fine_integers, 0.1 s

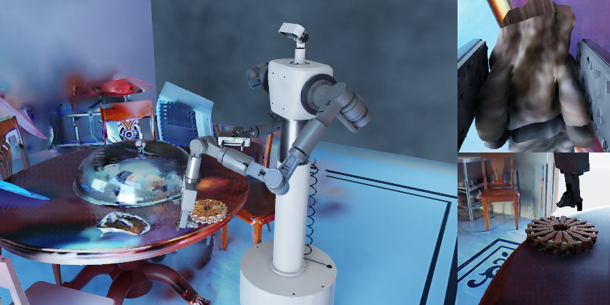R 256 -176 188, 46 89 0, 89 -46 1, 93. L 618 248 63, 20 -4 -98, -24 -97 -1, 40. Camera 948 1676 882, -32 -88 -34, -94 34 0
25635,-17649,18795,-15514,-9480,-15609,9323,61789,24795,6295,30864,-3702,3218,4011

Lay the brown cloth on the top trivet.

25669,-17666,18569,-15587,-9476,-15590,9382,61859,24688,7497,30839,-3699,3312,0
